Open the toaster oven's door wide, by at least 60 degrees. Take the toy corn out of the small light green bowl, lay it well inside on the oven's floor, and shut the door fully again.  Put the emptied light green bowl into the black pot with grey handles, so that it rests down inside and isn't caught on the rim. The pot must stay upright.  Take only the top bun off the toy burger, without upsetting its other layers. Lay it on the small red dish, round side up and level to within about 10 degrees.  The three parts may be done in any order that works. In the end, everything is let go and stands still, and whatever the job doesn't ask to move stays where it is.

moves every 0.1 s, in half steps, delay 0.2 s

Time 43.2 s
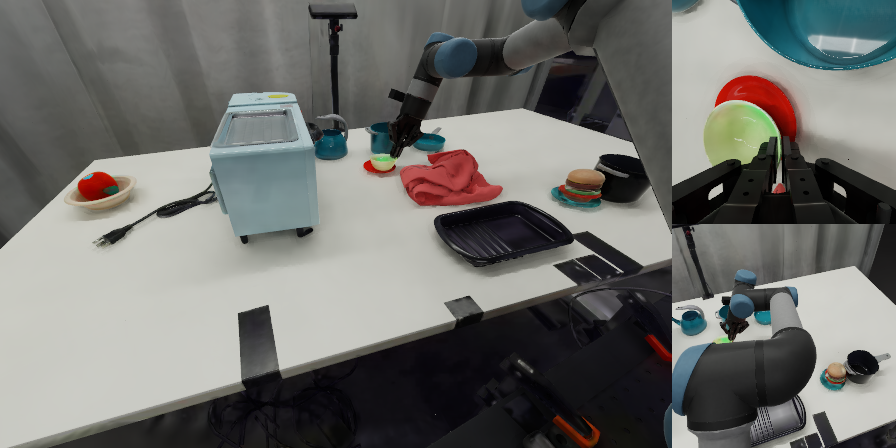C536 R541582448466593484585537537004

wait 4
R502488500
R502476500
R502448500
R502422500
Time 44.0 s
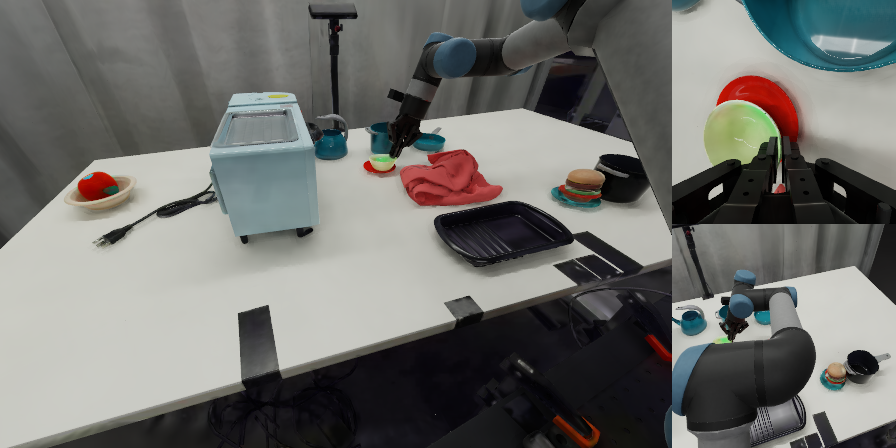C536 R541582448466593484585537538004

R527404492500514492496
R554394483501526484496
R578390473499538474496
R595392468498546470496
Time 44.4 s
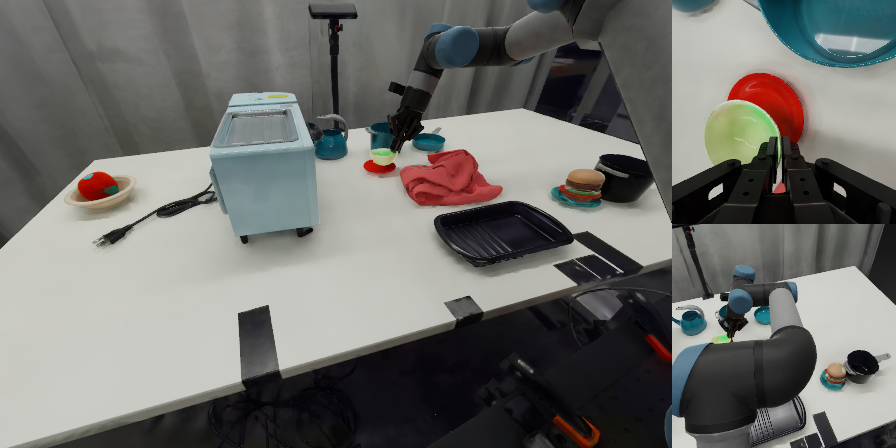C536 R542575447467593484586536536004

R607392463497550466496
R610394460498552464496
R612394460498552464496
R614394458498552464496
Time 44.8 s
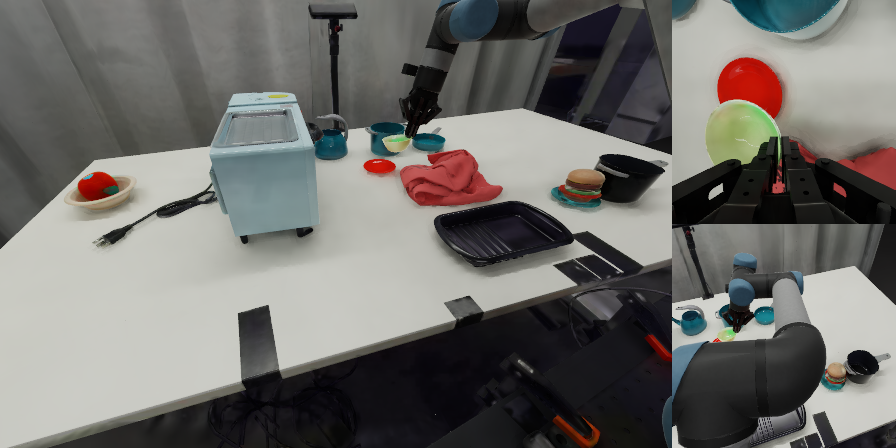C536 R551564444476596488594526522004

R587418467498540472496
R561440477498528482496
R536462486500518490496
R519476492501510496496
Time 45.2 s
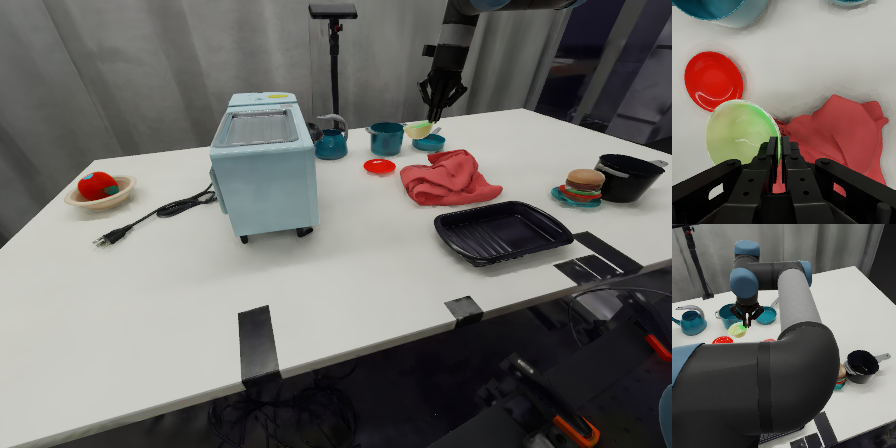C536 R564553439488599490599513503004

R511484496502506498496
R507488496
R506490499
R502494500
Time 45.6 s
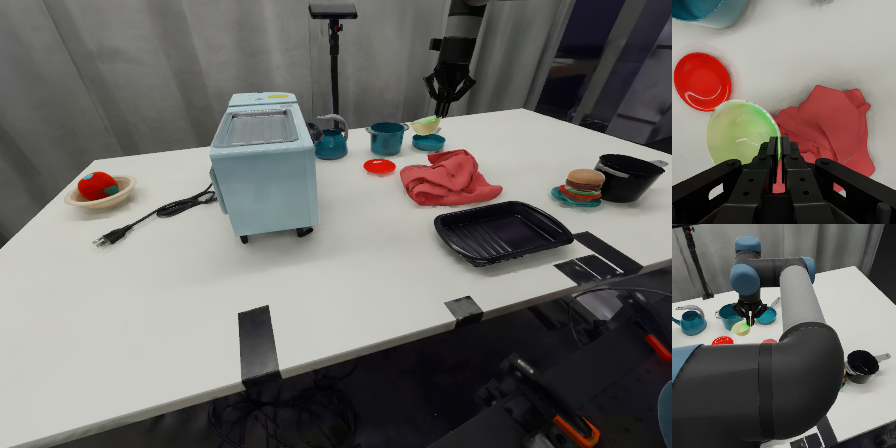C536 R567550438490599490600509498004

hold
hold
hold
hold
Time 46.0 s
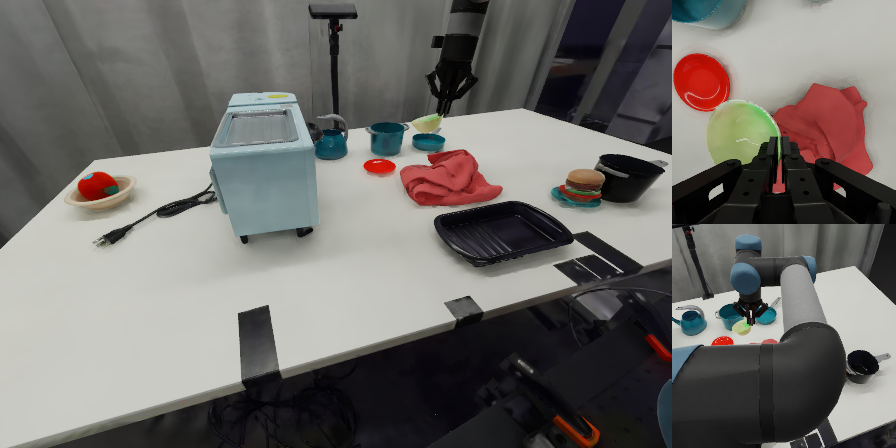C536 R567549438491599491600509497004

hold
R533502499499504496496
R621502493499516488496
R746502475501534475496
R730500474501532477496
R830498439501546467496
R758498446501536473497
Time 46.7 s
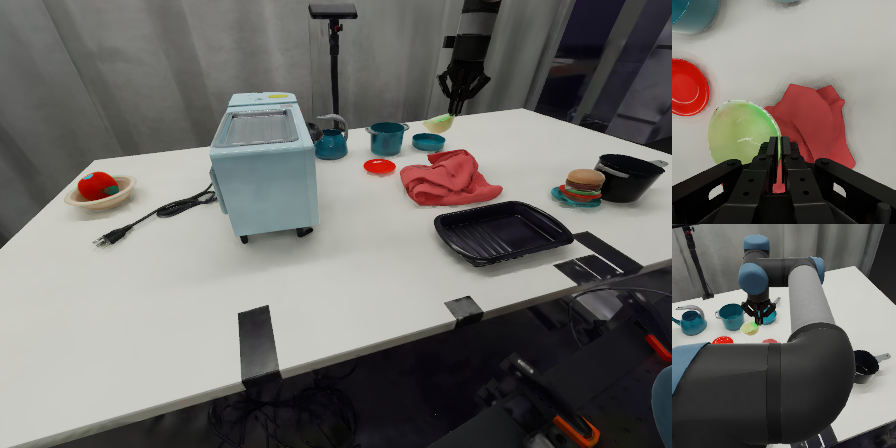C536 R579550437494599492599505491004

R838494398498550464497
R760494413498540472497
R693496429497530478497
R744492385496540472497
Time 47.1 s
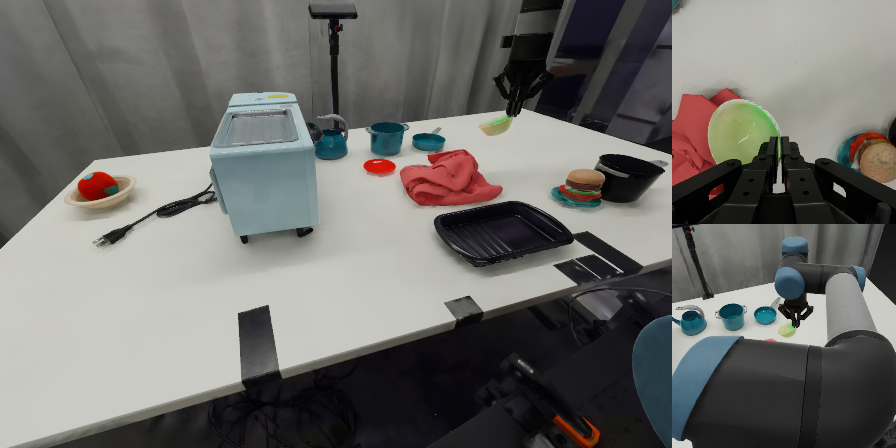C536 R615549430505600492596493474003

R687494408495532478497
R746490358494542471497
R690492384495534477497
R703490359493538475497
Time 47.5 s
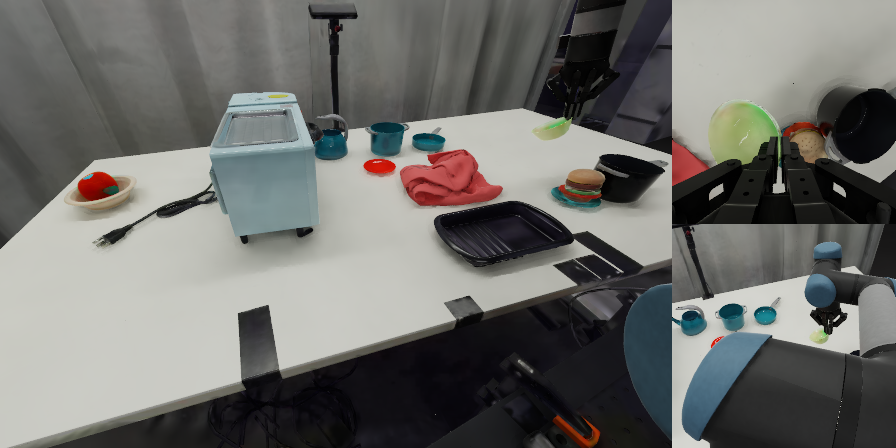C536 R642549419515598489590482460003

R669492372494532479497
R625494402495524485497
R580496434496516489497
R543498462499510494497
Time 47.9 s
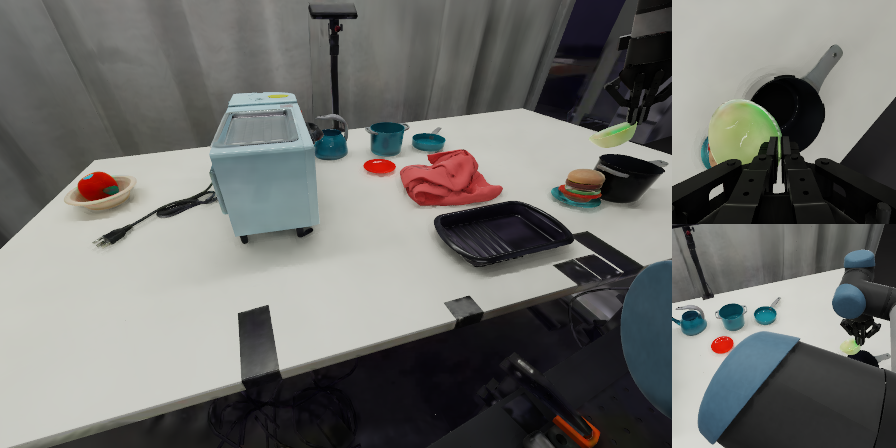C536 R666548404522596484581473448003

R521498481499506496497
R509498492
R503498495
hold
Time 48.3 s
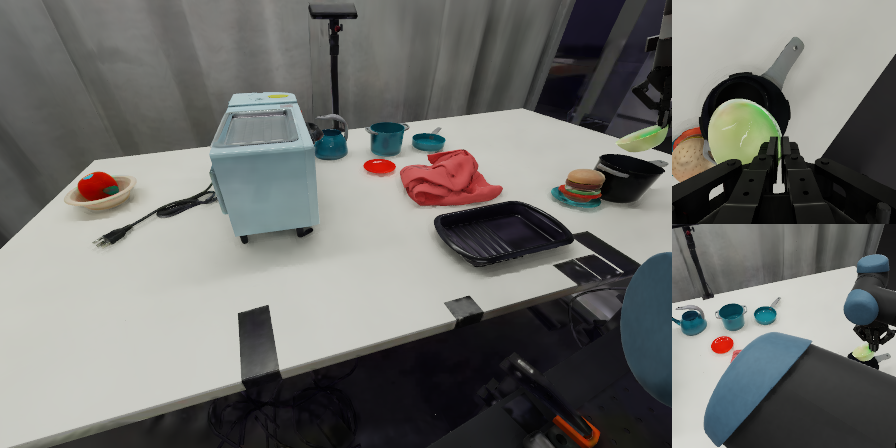C536 R673547398525595482577469444003

hold
hold
hold
hold
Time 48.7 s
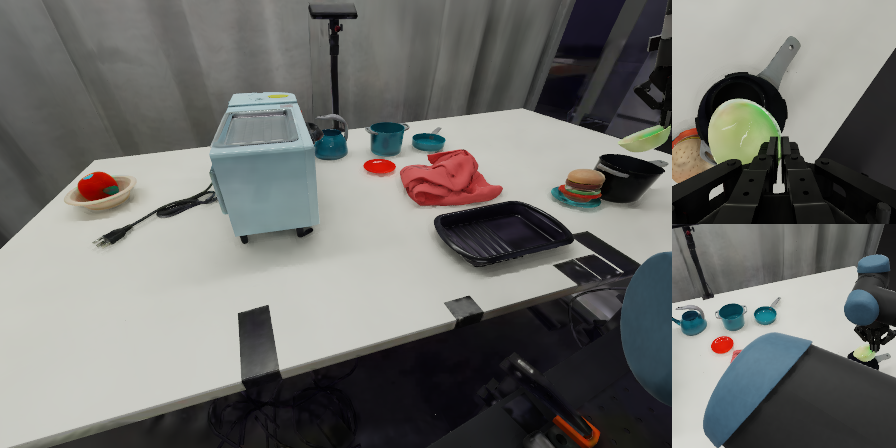C536 R673547397525595482576469444003

R504512501
R509524502
R511534502
R513540501
R511546502
R506550501
R504554501
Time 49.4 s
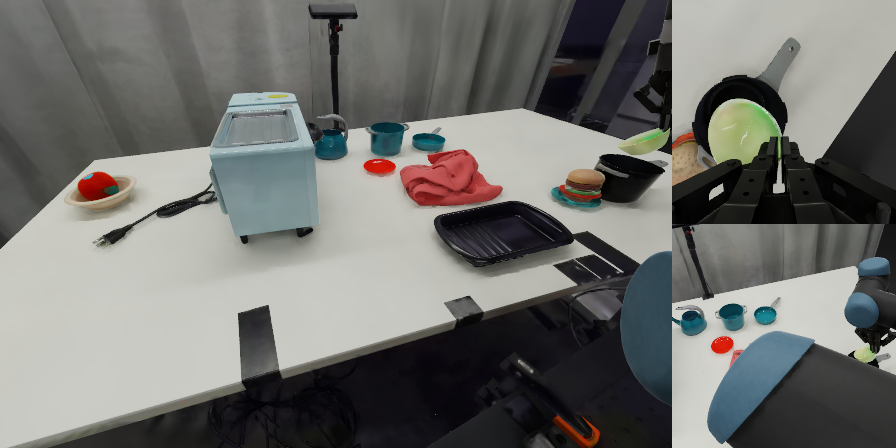C536 R674550397525595482576469443003

R502556500
R502558500
R502552500
R500552500
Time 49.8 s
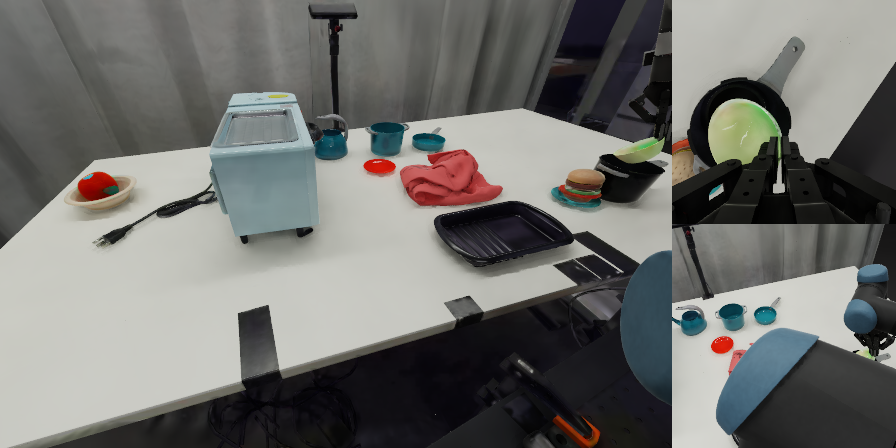C536 R675555397525595482576469443003

R500552500
R500554500
R500556500
R500558500
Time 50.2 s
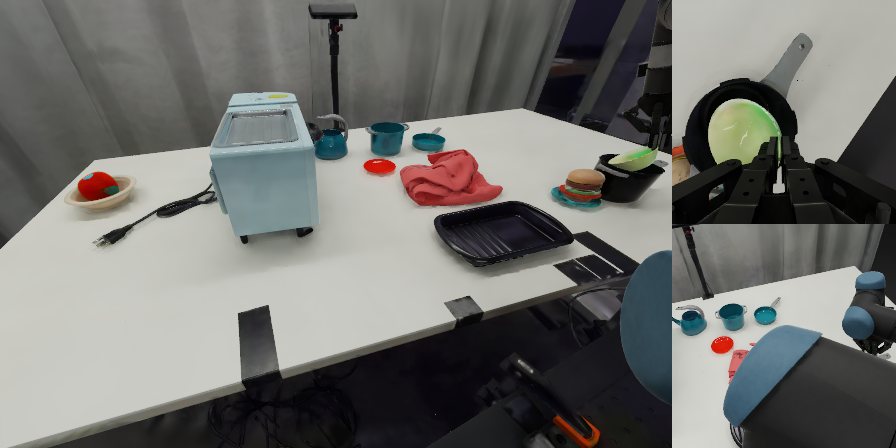C536 R675561397525595482576469443003

R500552500
R500552500
R500552500
R500546500
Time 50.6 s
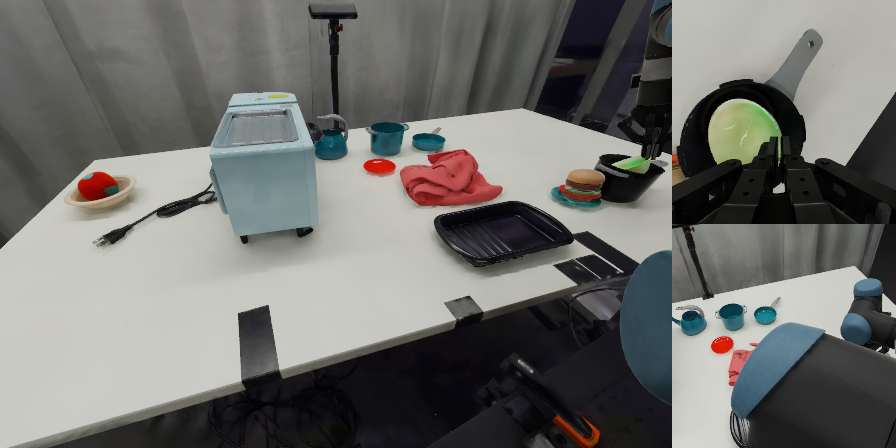C536 R675566398525595482576469443003

R500540500
R500536498
R500530498
R500524498
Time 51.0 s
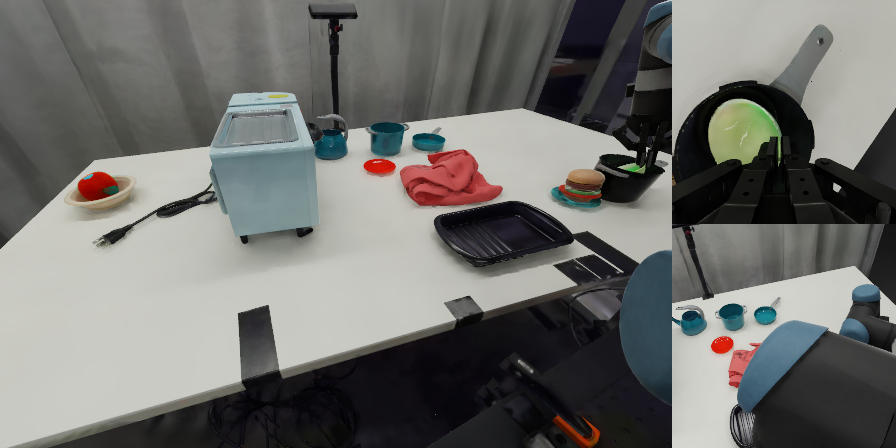C536 R675570398525595482576469443003

R500518498498498502514
R500514500498498502511
R500512500498498502511
R500510500498498500511
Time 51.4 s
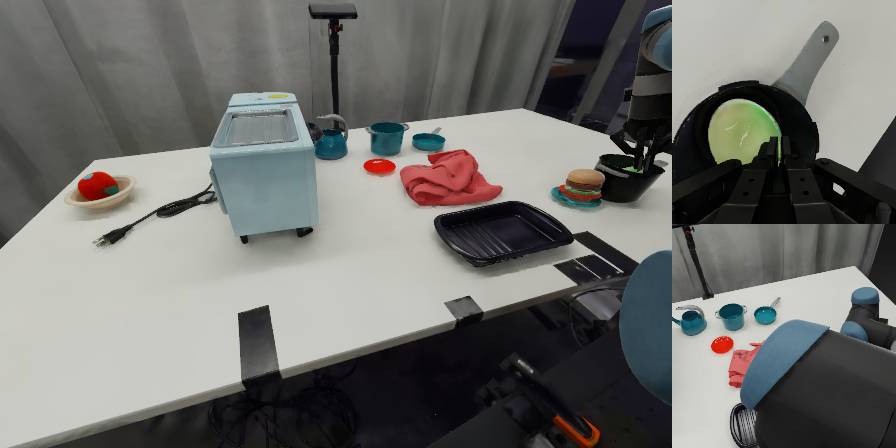C536 R675572397525595482576469443003

R500508500
hold
hold
hold
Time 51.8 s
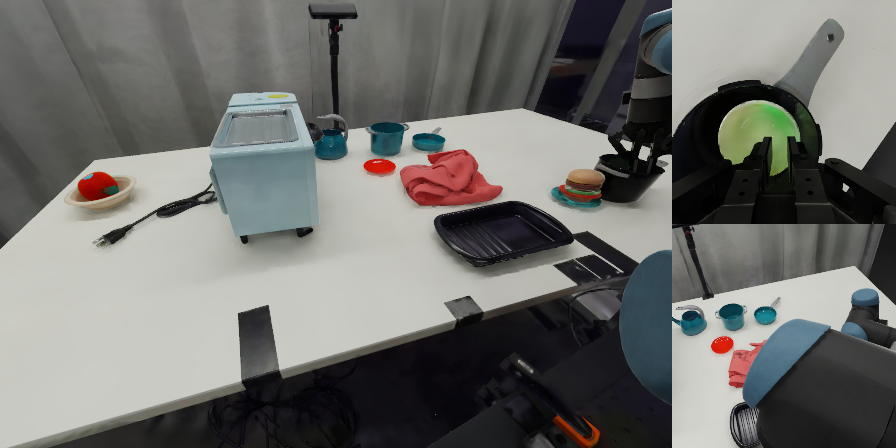C536 R675574397525595481577469444014

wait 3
R498484500
R498474500
R498436500
R500400502
R478388503504516501500
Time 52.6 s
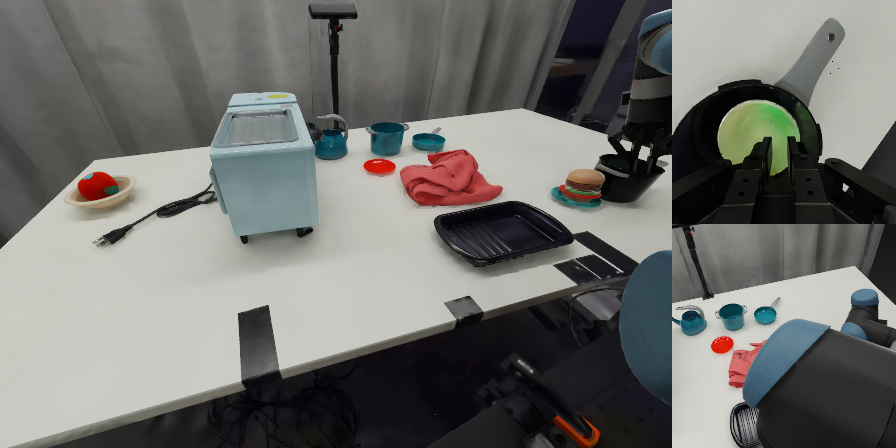C536 R675573397525595481577469444014

R456388505506530501500
R434396506508544500540
R418404507510554500540
R434428506508544500540
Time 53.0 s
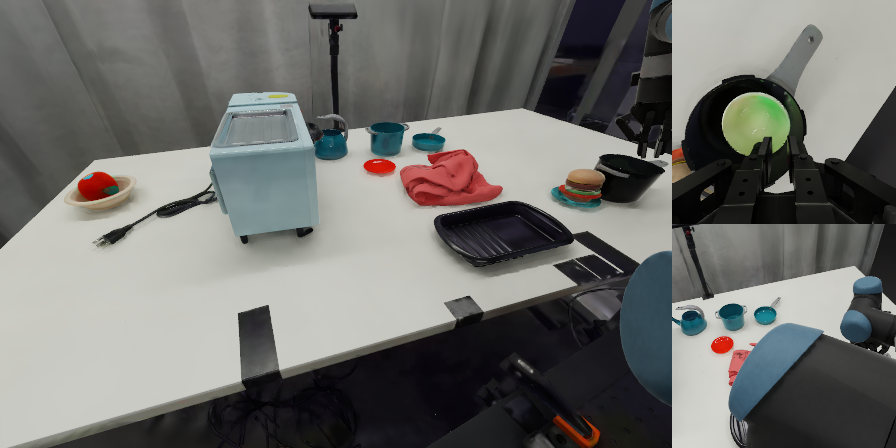C536 R673562397524595480574469441014

R452448506506532501540
R472468504504518501540
R486480503504510501540
R492486502502504500531
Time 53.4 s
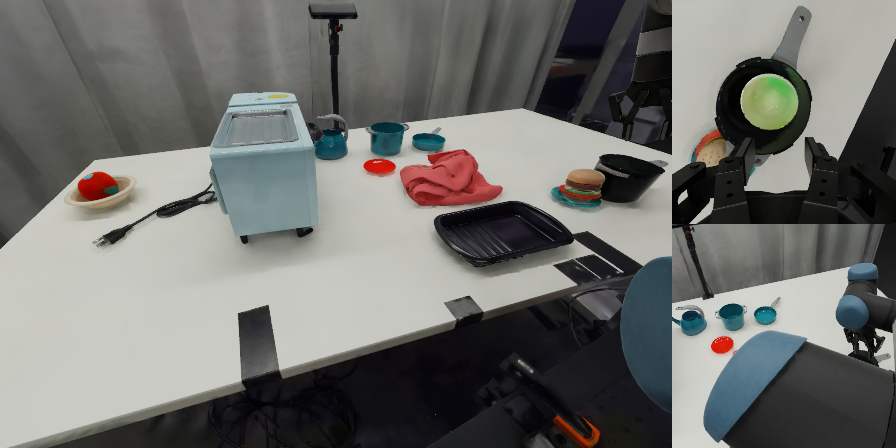C536 R665554398520596479562471427048

R496488503502502500530
R498490502502502500518
R500494502
hold
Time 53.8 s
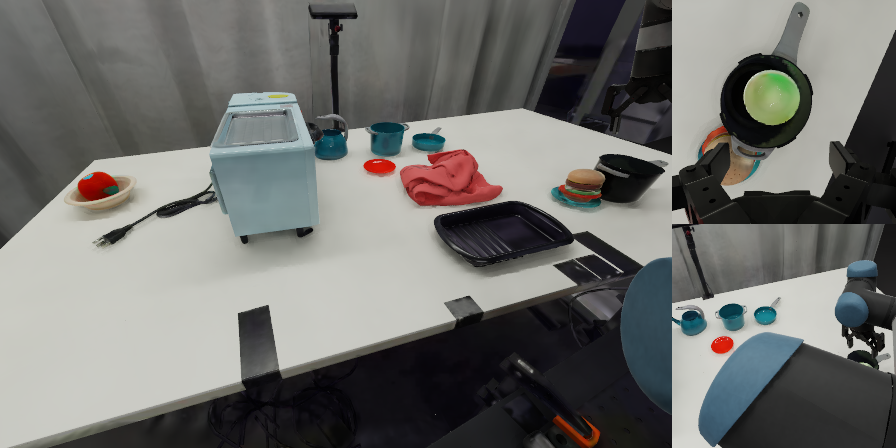C536 R664553398519596479560472425083

hold
hold
hold
hold
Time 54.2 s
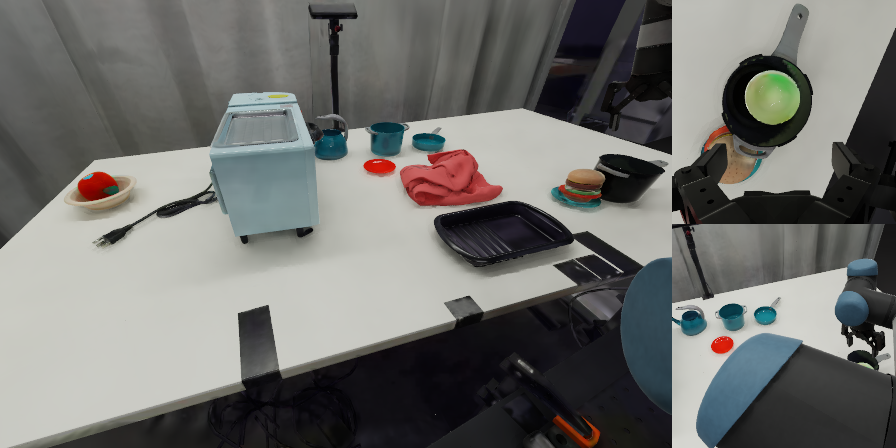C536 R664552398519596480560472425085

R500504500500502500500
R492510500502510500500
R482518502504524501500
R472528502508538500500
R458538503511552502500
R448546505513564501500
R440552505513574503500
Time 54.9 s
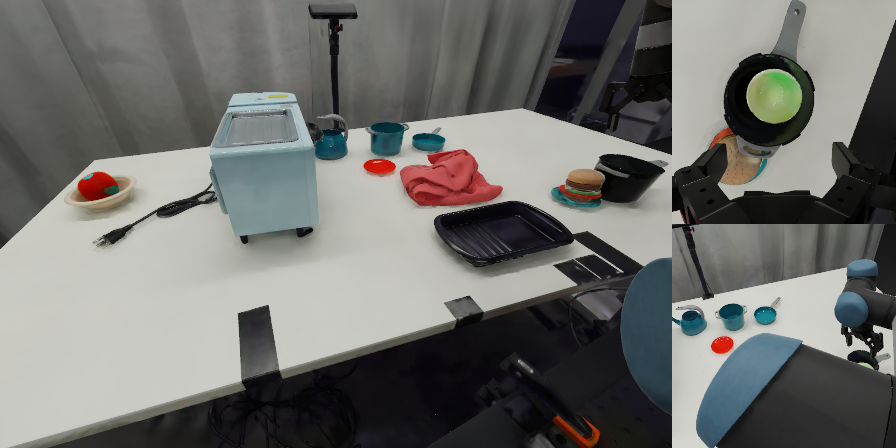C536 R662553399518596480553474420085

R435556503511580504500
R435556503511580504500
R435554501509578504500
R441550500507570503500
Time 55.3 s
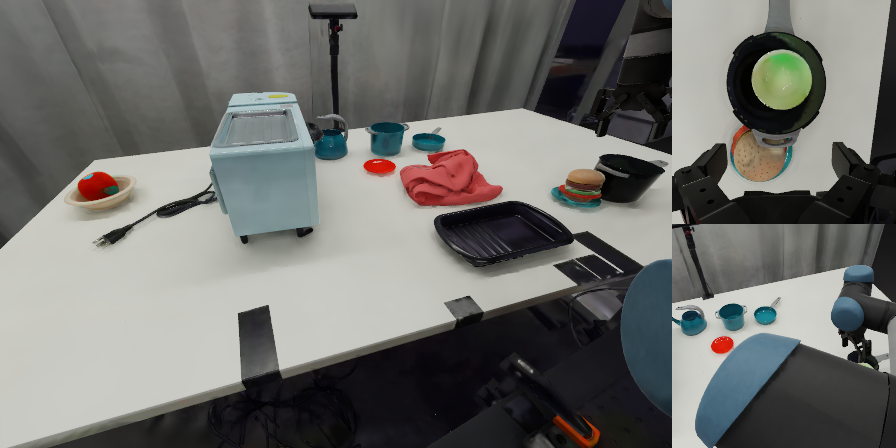C536 R656558399512598482528479406085

R449544501505560503500
R461536500503546504500
R473526499500530502500
R481518498498518502500
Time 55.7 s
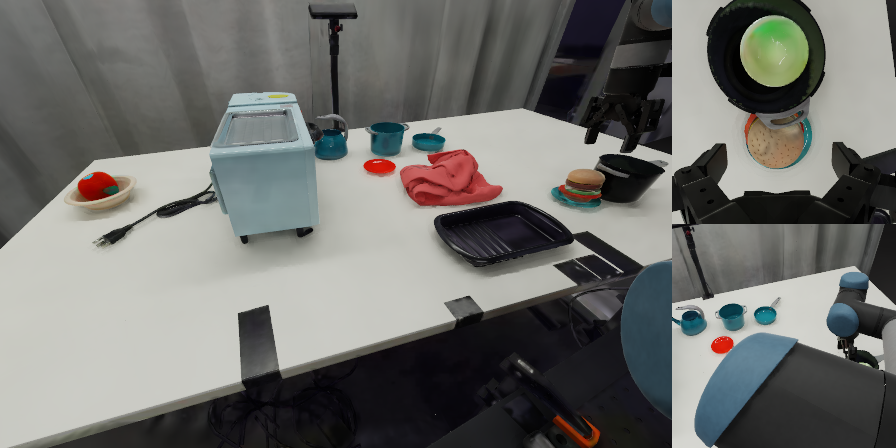C536 R650563400505598483499483401085

R487514499498508502500
R491512498
R493510497
R493510497
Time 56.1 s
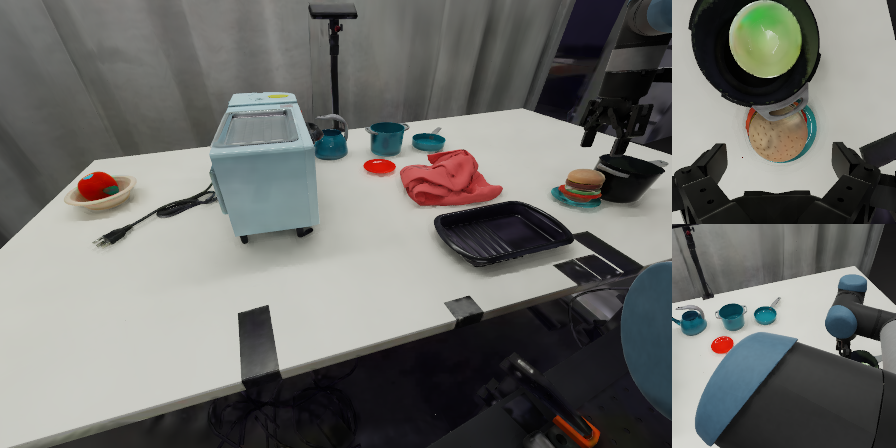C536 R647564400503599484490484402085

R495508497
R495506497
R498504498
hold
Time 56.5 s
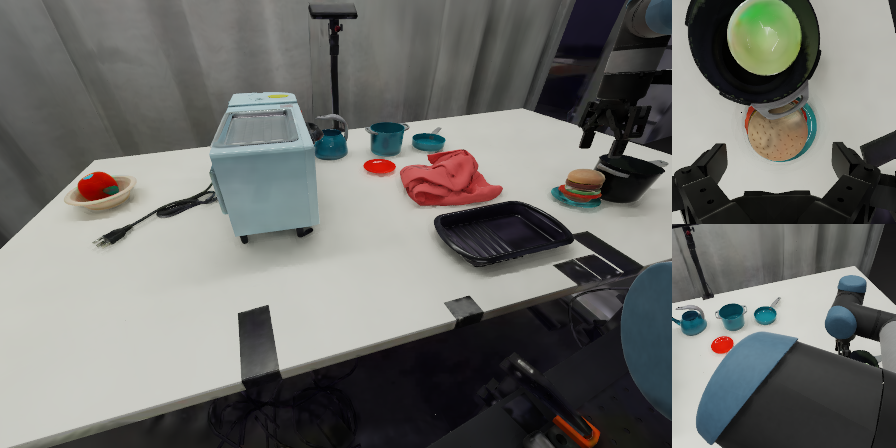C536 R647565400502599483489484402085

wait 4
R502510500
R502522500
R504534499
R504542497
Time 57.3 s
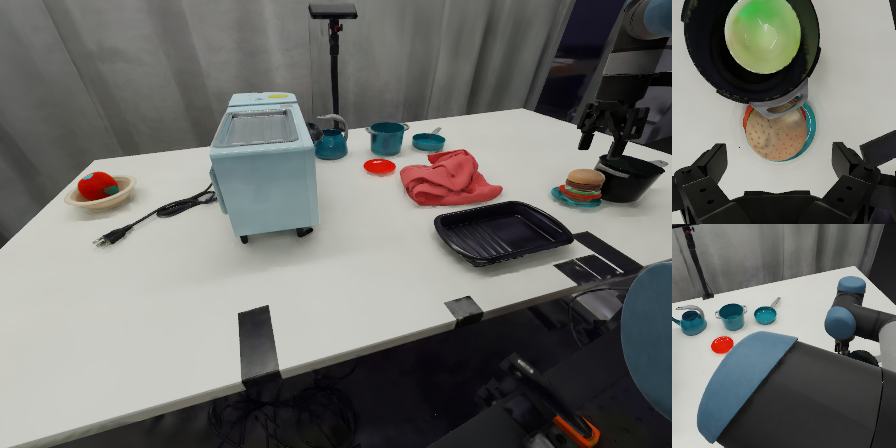C536 R646566399502598483490483402085

R504546497
R504548497
R505548497
R505548495
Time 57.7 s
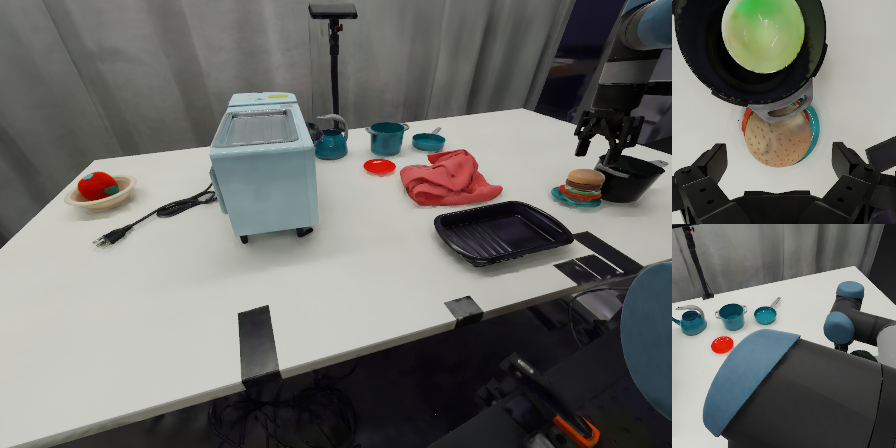C536 R646570399502598483490483402085

R505540495
R505534495
R505528495
R504522497
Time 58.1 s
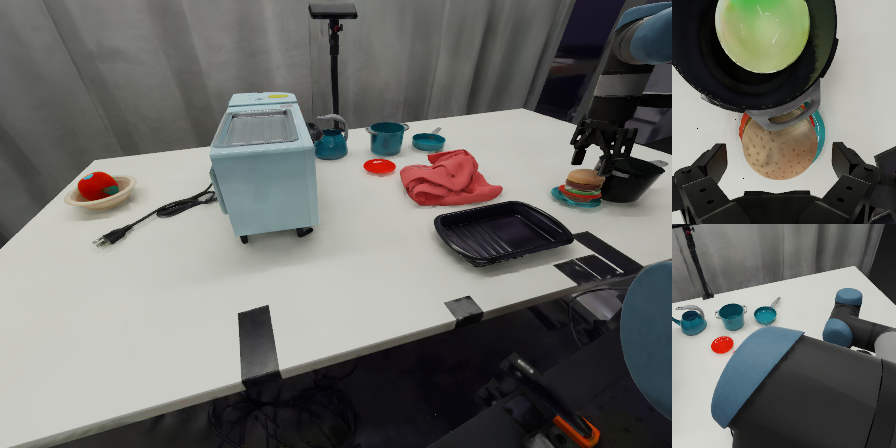C536 R647576399502598483489483402085

R504516497
R504510497500500500460
R504506499500500500460
R504504499500500500460
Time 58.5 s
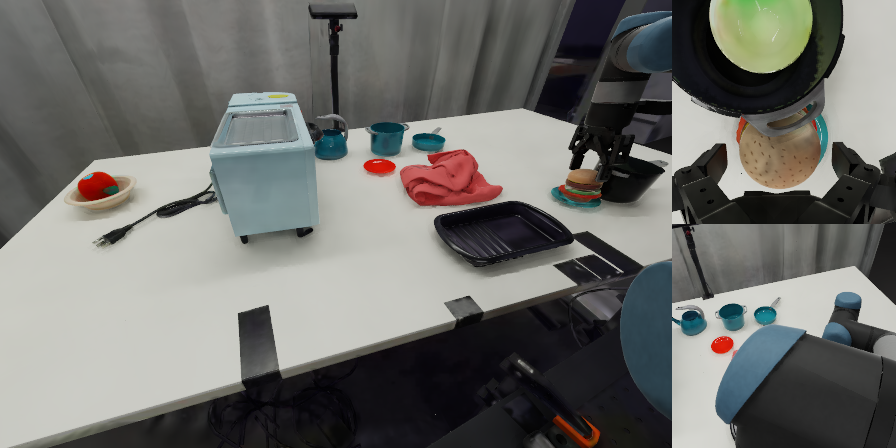C536 R647579398502598483489483402085

R504502499
R504500499500500500460
R502496500500500500460
R502494498500500500460
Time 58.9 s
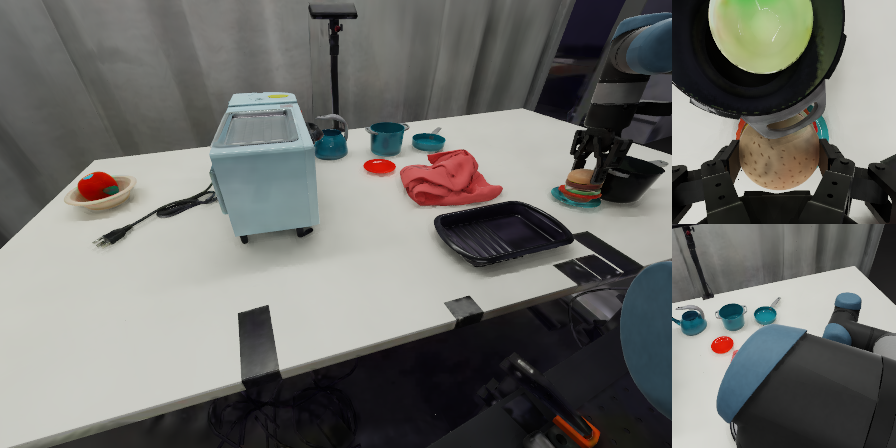C536 R647579398502598483489483402060

R502494500500500500460
R502494500
R502494500
R502494500
R502494500
R502490500
R500486500
R494480499
R487476499
R475468499
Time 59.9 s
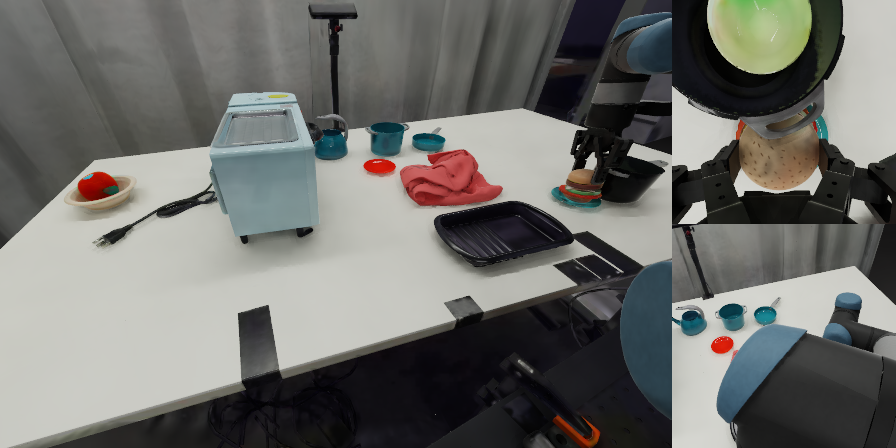C536 R647579398502598482489483402060

R465462499
R447446503
R434432506
R419418515502486502490
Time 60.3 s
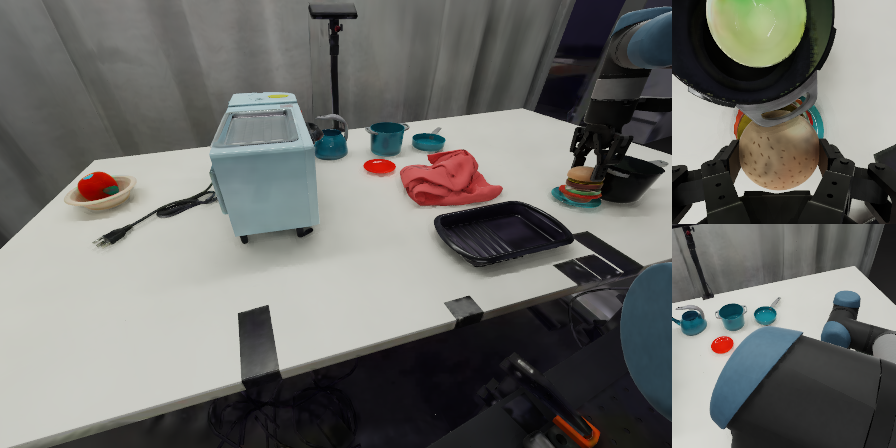C536 R644576398502598482489483402060

R410408527505470503490
R403404537507456505490
R400400541509446506490
R422420535509456504490
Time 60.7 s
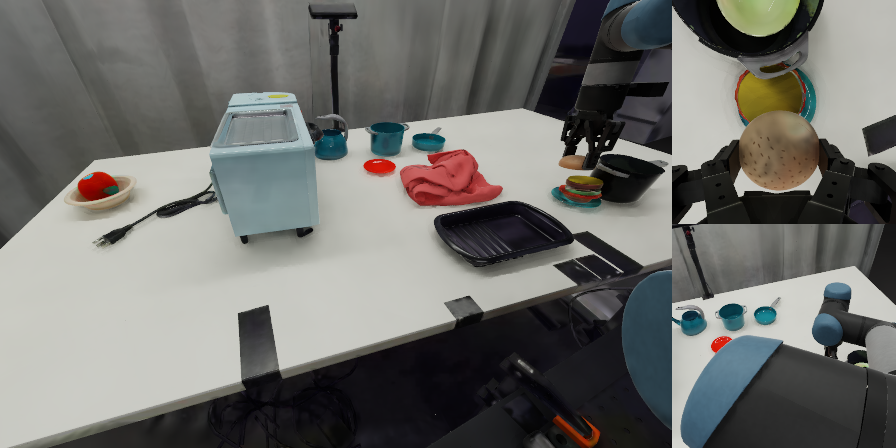C536 R636569399502598483494483402060

R446442524507470503490
R468462515504482501490
R484476510502490500490
R491482506
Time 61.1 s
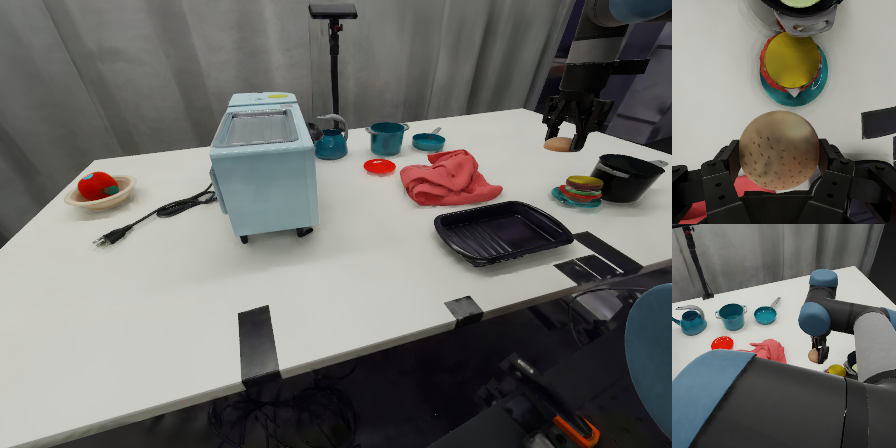C536 R626560403503599486512486402060

R495486503
R496488503
R498492502
R500496500
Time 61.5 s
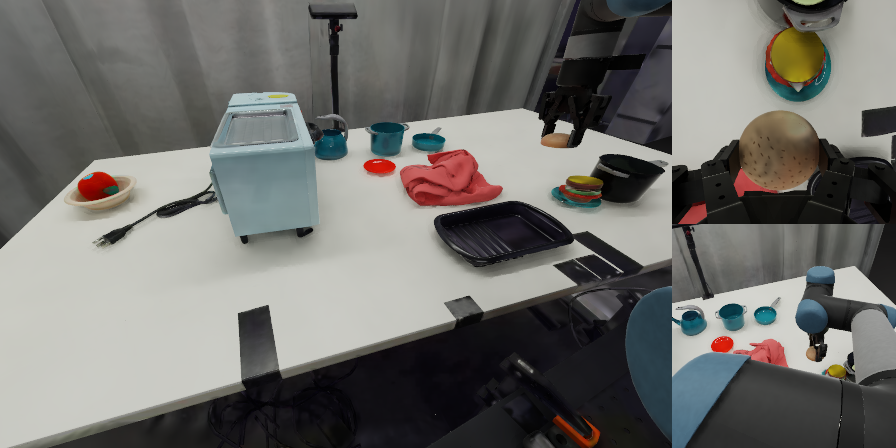C536 R625558404503599486515486402060

hold
hold
hold
hold
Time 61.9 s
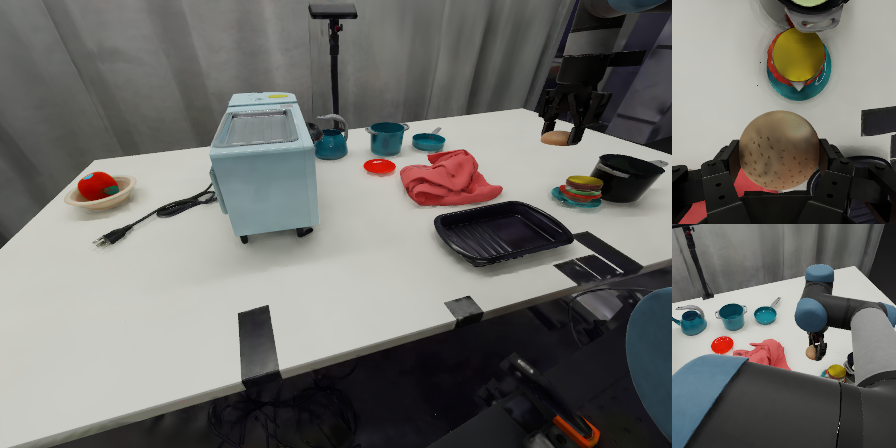C536 R624557404504599487516486402060

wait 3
R487504515502496502490
R445510559503482504490
R377522616507462505490
R291536673509440506490
R311534652507446505490
R242550673509432506490
R295540625507448505490
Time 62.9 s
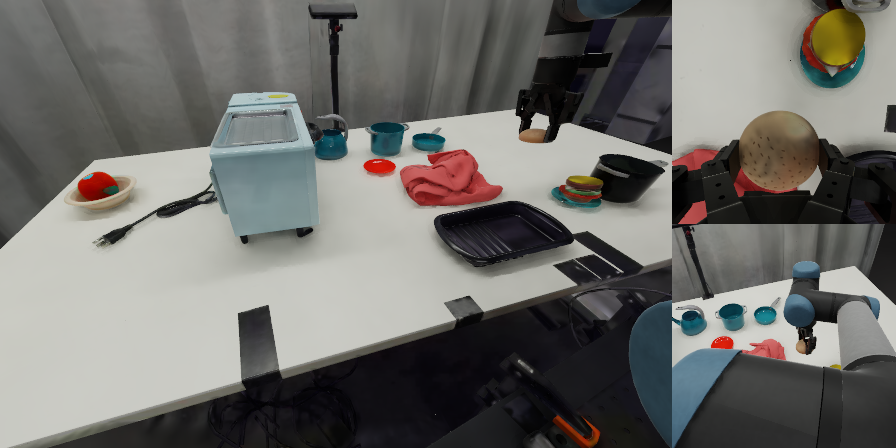C536 R613559415504599490528489405060

R226558633508436509490
R283548597506450507490
R218564598508438509490
R279552569505452505490
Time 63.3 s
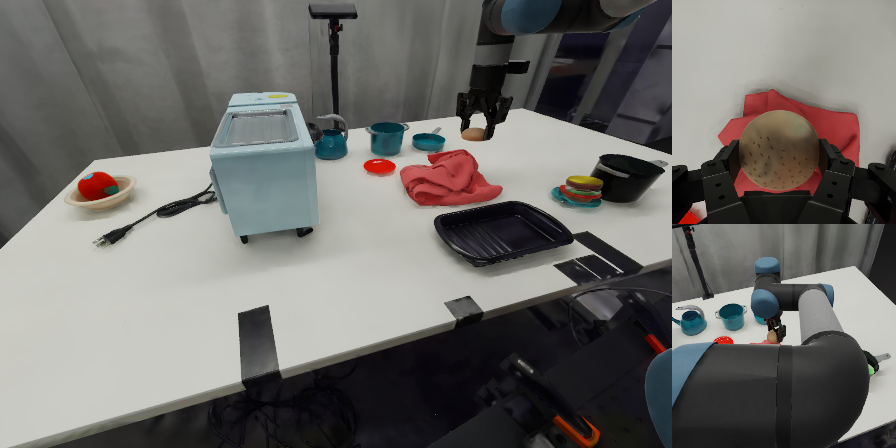C536 R586564433504600494550493414060

R235564562506444507490
R298550540505458505490
R282554532505456505490
R312548519503462505490
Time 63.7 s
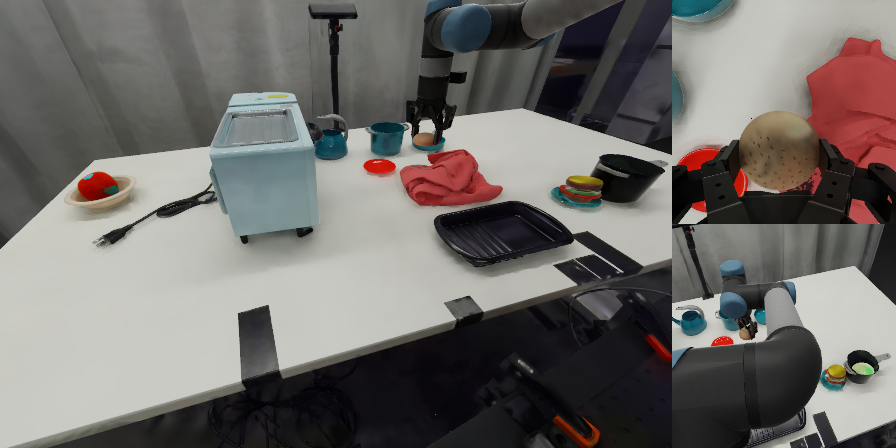C536 R557570443502600498568497427060

R359538511503472504490
R405526506500482502490
R445518501500490502490
R471512500500494500490
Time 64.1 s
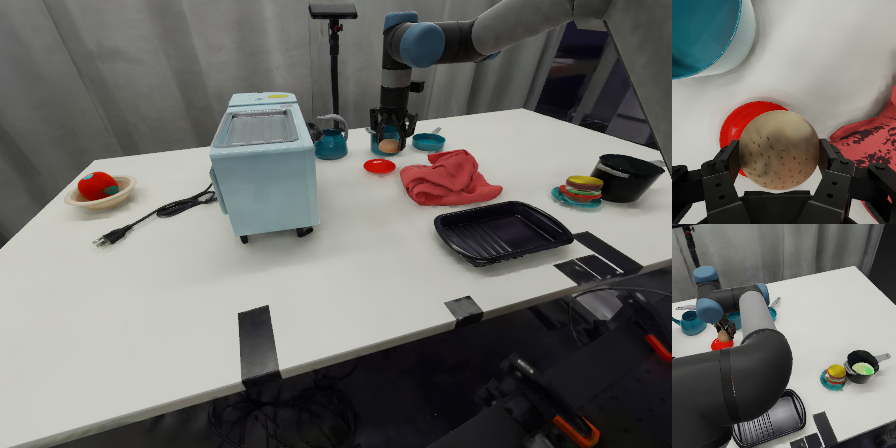C536 R535575446501600500579499438060

R484508499
R490506500
R494506499
R498504500
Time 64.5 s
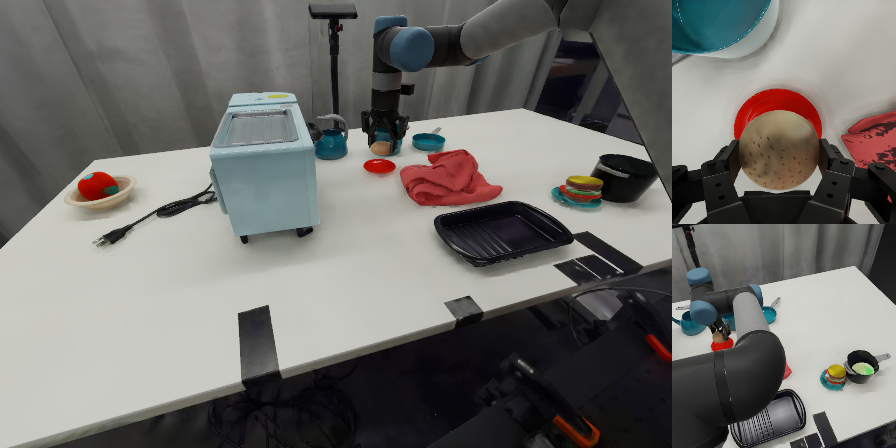C536 R531576446500600500580500441060

hold
hold
hold
hold
